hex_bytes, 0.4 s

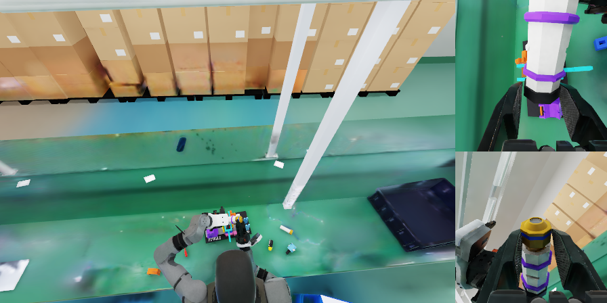R 45 862 332, -18 -57 80, 43 69 58, 29. L -37 895 347, 50 79 35, 9 36 -93, 36. Camera 1129, -1 75 66, 100 1 0

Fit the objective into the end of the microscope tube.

7C08068118017F77FEFFF8088108007EC807808FFF
